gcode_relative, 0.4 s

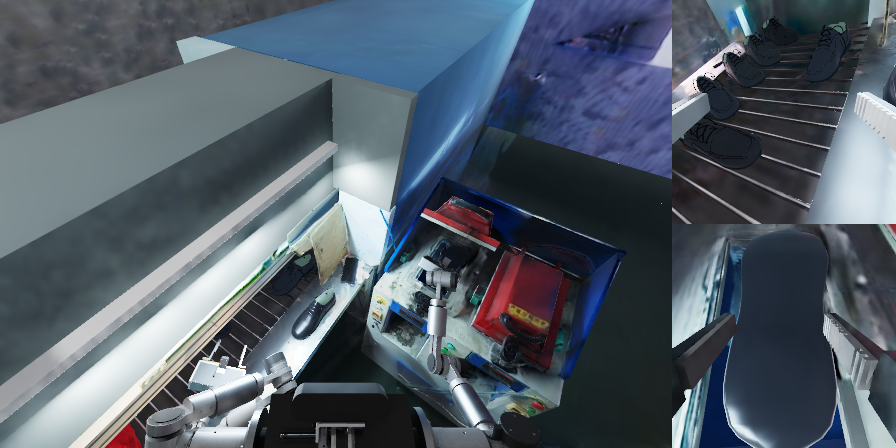R 675 -489 200, 59 -52 -62, -66 -75 0, 57. L 331 401 174, 94 -1 -35, -12 -95 -29, 92. Camera -52 8 1267, 68 0 -73, 0 -100 0

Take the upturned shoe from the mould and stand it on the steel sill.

T1 G91 G1 X3.9 Y-2.8 Z-2.8 A-0.1 B0.0 C-0.4 S91.9
